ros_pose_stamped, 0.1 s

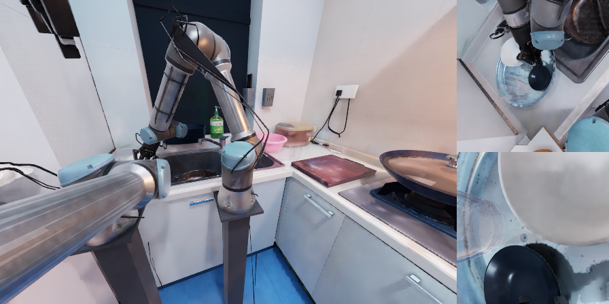R 335 217 245, -31 48 -82, 43 -70 -57, 20. L -20 169 695, 52 24 -82, -58 -61 -54, 88. Camera -425 -63 607, 89 -25 -38, -26 -97 1
right_pose: {position: {x: 0.3345, y: 0.2172, z: 0.2450}, orientation: {x: -0.917, y: -0.262, z: 0.089, w: 0.287}}
right_gripper: {position: 0.0198}
left_pose: {position: {x: -0.0195, y: 0.1692, z: 0.6954}, orientation: {x: -0.876, y: 0.380, z: -0.200, w: 0.222}}
left_gripper: {position: 0.0875}

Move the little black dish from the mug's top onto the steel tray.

right_pose: {position: {x: 0.3345, y: 0.2172, z: 0.2331}, orientation: {x: -0.917, y: -0.262, z: 0.090, w: 0.287}}
right_gripper: {position: 0.0202}
left_pose: {position: {x: -0.0195, y: 0.1691, z: 0.6953}, orientation: {x: -0.876, y: 0.380, z: -0.200, w: 0.221}}
left_gripper: {position: 0.0876}
